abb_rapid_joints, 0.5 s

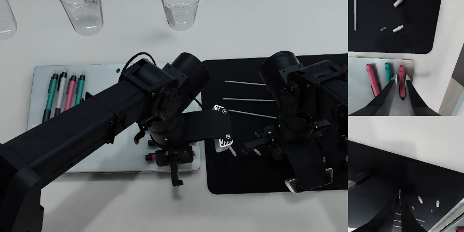R joints 20 109 76 -55 1 -175, 331 -180 14, 0 -1 -100, -27 96 -1, 6. L joints -41 121 97 -59 6 46, 323 10 37, 0 -16 -99, -100 -7 1, 20. Camera -3 4 849, 44 1 -90, -1 -100 -2
T_ROB_R: MoveAbsJ [20.1,108.7,76.3,-55.3,1.2,-175.2], vmax, fine, tool0;
T_ROB_R: g_MoveTo 5.5;
T_ROB_L: MoveAbsJ [-40.6,120.8,97.3,-58.6,5.5,45.9], vmax, fine, tool0;
T_ROB_L: g_MoveTo 20.0;

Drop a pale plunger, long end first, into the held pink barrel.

T_ROB_R: MoveAbsJ [20.0,108.4,77.0,-56.5,1.2,-174.9], vmax, fine, tool0;
T_ROB_R: g_MoveTo 0.0;
T_ROB_L: MoveAbsJ [-40.6,121.0,98.4,-59.8,5.5,45.8], vmax, fine, tool0;
T_ROB_L: g_MoveTo 0.0;
